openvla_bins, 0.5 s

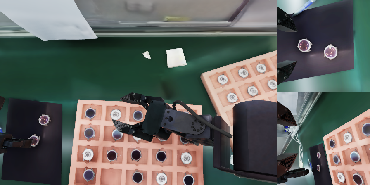R -52 53 531, -76 -10 64, -33 91 -24, 59. L -416 171 654, -2 25 97, 99 16 -2, 64. Camera 785, 2 -24 -97

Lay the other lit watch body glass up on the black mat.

128 128 128 128 128 128 148 128 126 121 128 128 128 161
